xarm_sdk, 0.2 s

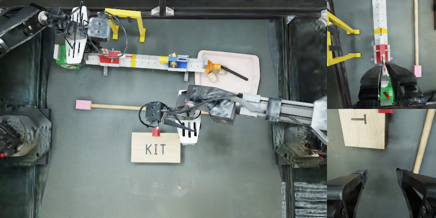R 24 -75 110, -27 -2 -96, 96 -1 -27, 42. L 253 184 154, -5 -42 -91, -100 7 2, 3. Camera -1 4 897, 10 -1 -99, 0 -100 1
right.set_servo_cartesian([23.5, -75.5, 110.0, -164.1, 1.2, 89.5])
right.set_gripper_position(602)
left.set_servo_cartesian([252.7, 184.1, 153.9, 178.7, -24.8, -93.2])
left.set_gripper_position(45)

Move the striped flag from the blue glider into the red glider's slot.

right.set_servo_cartesian([23.5, -75.6, 109.8, -164.1, 1.2, 89.5])
right.set_gripper_position(606)
left.set_servo_cartesian([252.5, 184.3, 152.0, 179.1, -25.0, -93.5])
left.set_gripper_position(0)
